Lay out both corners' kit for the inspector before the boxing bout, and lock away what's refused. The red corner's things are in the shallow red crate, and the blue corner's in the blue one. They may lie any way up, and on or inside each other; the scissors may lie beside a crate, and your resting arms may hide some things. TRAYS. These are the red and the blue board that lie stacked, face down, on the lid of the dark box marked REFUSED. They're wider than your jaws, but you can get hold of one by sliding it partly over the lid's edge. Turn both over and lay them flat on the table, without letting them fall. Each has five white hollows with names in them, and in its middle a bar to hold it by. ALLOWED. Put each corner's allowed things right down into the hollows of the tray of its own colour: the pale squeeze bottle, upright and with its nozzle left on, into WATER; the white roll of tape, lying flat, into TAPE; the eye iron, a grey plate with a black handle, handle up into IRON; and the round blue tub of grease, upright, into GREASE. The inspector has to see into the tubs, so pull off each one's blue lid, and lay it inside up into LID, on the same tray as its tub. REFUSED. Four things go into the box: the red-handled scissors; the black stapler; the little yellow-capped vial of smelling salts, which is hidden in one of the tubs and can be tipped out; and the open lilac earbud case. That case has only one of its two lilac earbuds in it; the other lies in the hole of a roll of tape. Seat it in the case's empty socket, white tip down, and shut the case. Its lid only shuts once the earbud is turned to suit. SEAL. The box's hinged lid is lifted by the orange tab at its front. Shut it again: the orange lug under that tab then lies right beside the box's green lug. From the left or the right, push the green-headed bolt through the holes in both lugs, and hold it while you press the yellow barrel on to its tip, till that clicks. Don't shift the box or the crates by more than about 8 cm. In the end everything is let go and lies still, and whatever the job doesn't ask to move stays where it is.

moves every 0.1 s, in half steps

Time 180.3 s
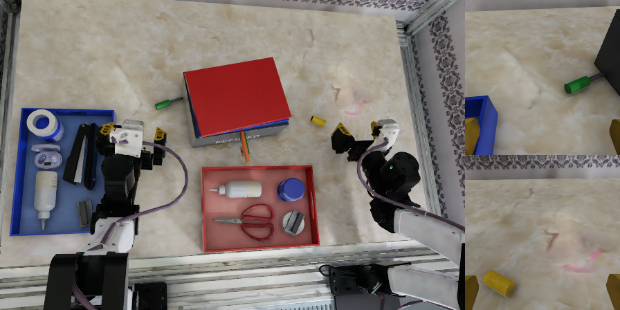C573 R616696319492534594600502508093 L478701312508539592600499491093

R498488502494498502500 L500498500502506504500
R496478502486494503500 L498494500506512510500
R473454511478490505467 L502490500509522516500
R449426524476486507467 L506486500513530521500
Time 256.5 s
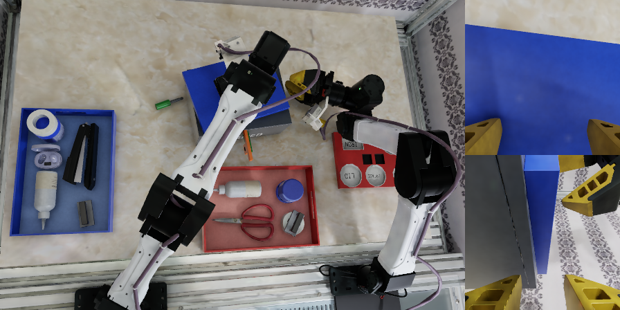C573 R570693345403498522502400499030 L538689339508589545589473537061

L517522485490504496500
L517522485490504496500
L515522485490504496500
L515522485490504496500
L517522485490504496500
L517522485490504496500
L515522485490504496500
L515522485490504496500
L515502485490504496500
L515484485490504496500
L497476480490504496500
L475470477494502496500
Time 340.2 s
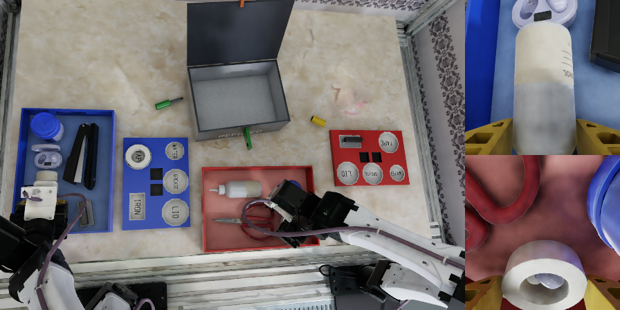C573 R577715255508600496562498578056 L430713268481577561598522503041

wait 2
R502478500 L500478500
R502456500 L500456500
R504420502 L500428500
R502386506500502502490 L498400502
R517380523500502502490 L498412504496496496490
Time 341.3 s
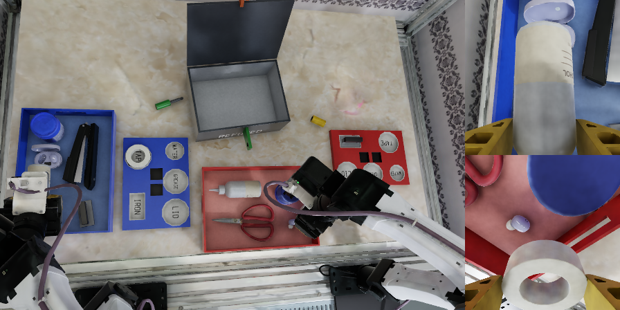C573 R584697260512599490565500576056 L431700269482581556598518506041

R560452539500492498490 L518474499483480481490
R574450553502494498490 L522466505481478481490
R558454547506494498490 L514472501483480485490
R558458545506490498490 L522478497481478483490
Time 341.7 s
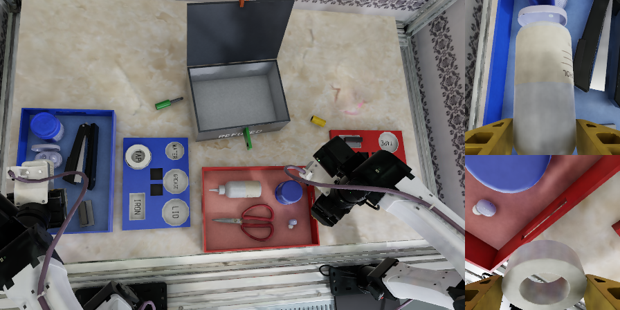C573 R593695266513598487566501575056 L434696272484585550599512512041

R564462547504488496490 L530480497479474481490
R575460557504490496490 L538474504477474479490
R562464551506492496490 L526476501483476483490
R560472547504488494490 L528478499481474483490
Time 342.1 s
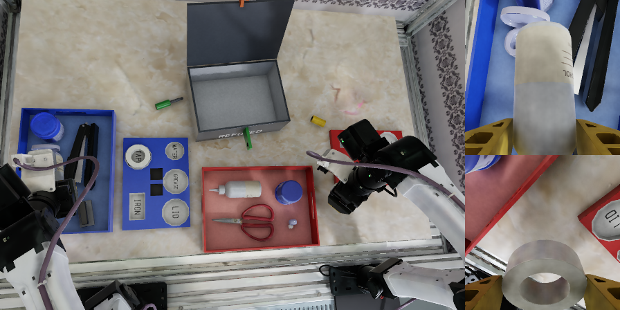C573 R602692272512598488567501574056 L439694274488590543598505518041

R566480549500488492490 L538480498479474483490
R575482557498490492490 L550474506477474481490
R564484549500492492490 L536476502481476485490
R564484547500490492490 L536478500479474485490
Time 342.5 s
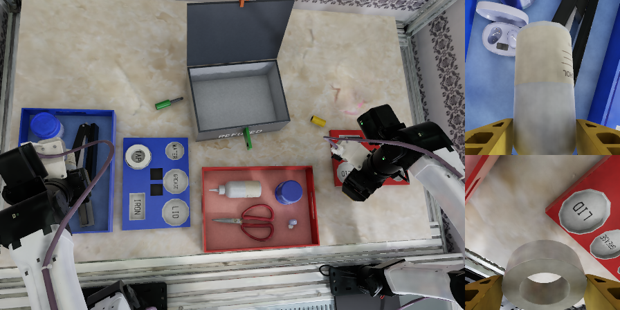C573 R612692279514598486566501575056 L446692277492594534596498528041

R568484549500488492490 L542480500477472485490
R577486560500490492490 L556478507475472483490
R566486547500492492490 L542478500479476487490
R566490547500492492490 L542480498479474487490
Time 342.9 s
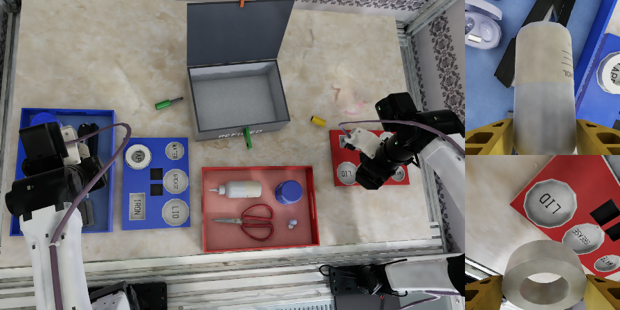C573 R621692286516598485565501576056 L454691281497597526593493536041

R568490551500490492490 L546480498475474485490
R579492560500492492490 L560480505473474483490
R568492547500494492490 L546482500477478487490
R566496547500492492490 L548484496477476485490
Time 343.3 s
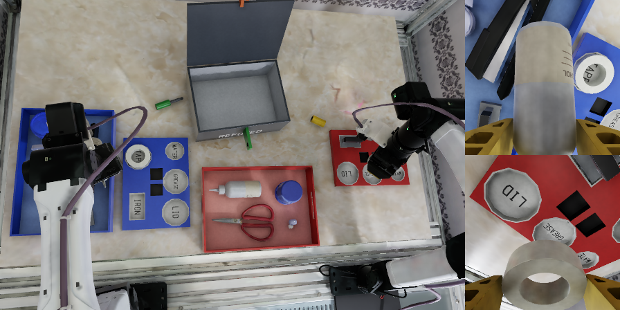C573 R630693293517597483565502576056 L462690285502598518589490545041

R568498553500490492490 L554482496475474483490
R579502564500492490490 L568480505473474481490
R570498549502494490490 L554482498477478483490
R570504547500494490490 L556484495475478481490
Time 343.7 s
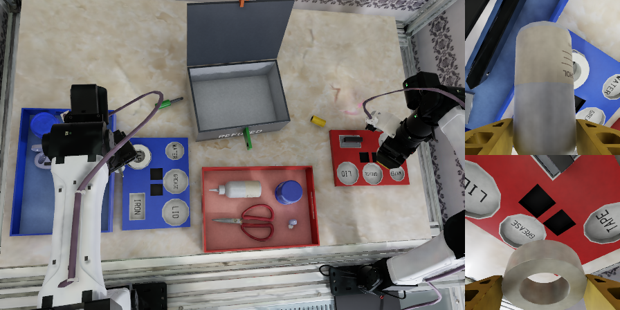C573 R639696299519597482565502576056 L470689289506599511583489554041

R570508551502492490490 L560486493473476479490
R579516564500494490490 L572484501471476477490
R570512547500496490490 L558486495475480481490
R562524545501494488490 L562486493471476479490
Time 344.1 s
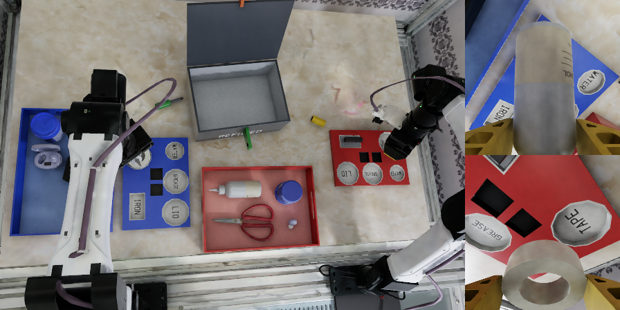C573 R648700306520596480564503576056 L479689293513599505577487563041

R556536541501494486490 L570486495467472474490
R550536542501494486490 L570486497467476476490
R545538534503496488490 L576490497463472472490
R535532528506496490490 L580490496459468470490
